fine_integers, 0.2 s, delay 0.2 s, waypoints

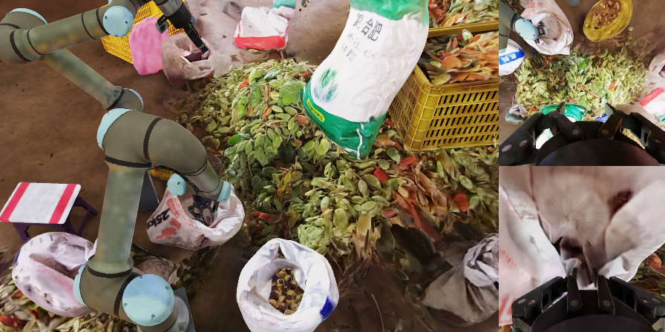R 236 44 160, 2 -37 -93, 100 8 -1, 34. L 378 412 749, 49 1 -87, 0 100 1, 88. Camera 135 -687 1368, 24 60 -76, 93 -36 1
23627,4366,15959,19305,20900,-3736,3428,37833,41233,74913,33,26244,87,8758

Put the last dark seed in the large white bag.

23720,4105,15386,19292,20900,-3729,3375,37833,41232,74914,34,26244,86,8760
